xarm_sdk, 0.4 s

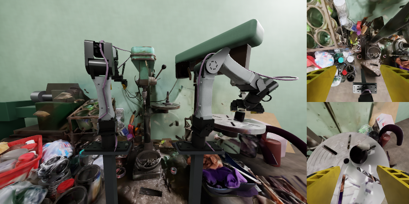R 150 -578 528, 68 -36 -63, -48 -88 -2, 81. L 276 272 680, 46 2 -89, 3 -100 -1, 94. Camera -416 2 655, 99 0 -12, 0 -100 0
right.set_servo_cartesian([150.3, -577.9, 527.5, -178.5, -50.7, -30.0])
right.set_gripper_position(725)
left.set_servo_cartesian([276.2, 271.7, 679.6, -179.3, -27.4, 1.3])
left.set_gripper_position(850)

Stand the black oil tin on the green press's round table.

right.set_servo_cartesian([153.6, -580.0, 526.8, -178.3, -51.1, -29.0])
right.set_gripper_position(729)
